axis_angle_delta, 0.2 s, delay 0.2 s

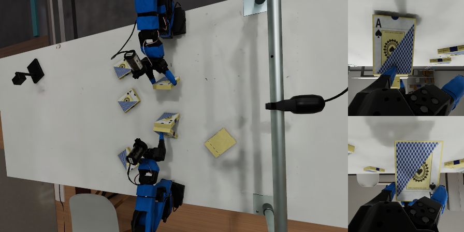R 9 -95 101, 7 84 -54, -100 7 -1, 64. L 30 85 85, 8 -76 -64, 100 9 1, 82. Camera -251 -32 645, 36 7 -93, -93 -1 -36

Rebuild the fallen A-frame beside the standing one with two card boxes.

right position: 0.0 0.0 0.0; rotation: -0.75 0.34 0.57 0.1; gripper: 2.3
left position: 0.3 1.0 0.4; rotation: -0.90 -0.09 0.42 1.0; gripper: 8.3
